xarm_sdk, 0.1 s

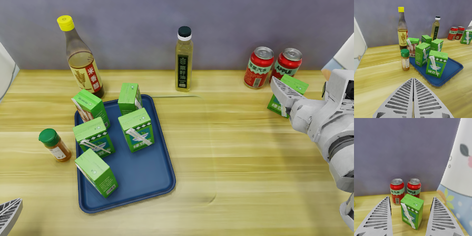R 605 -159 132, 91 -11 -39, -12 -99 0, 108. L 334 414 95, 80 -28 -53, -33 -94 0, 0. Camera 208 121 556, 58 0 -82, 1 -100 0
right.set_servo_cartesian([605.1, -159.4, 131.7, -179.9, -66.9, -6.9])
right.set_gripper_position(768)
left.set_servo_cartesian([334.3, 413.9, 95.3, -179.7, -58.1, -19.8])
left.set_gripper_position(0)

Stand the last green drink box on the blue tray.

right.set_servo_cartesian([607.8, -160.8, 126.7, -180.0, -66.8, -7.0])
right.set_gripper_position(772)
left.set_servo_cartesian([334.3, 413.9, 95.2, -179.6, -58.0, -19.9])
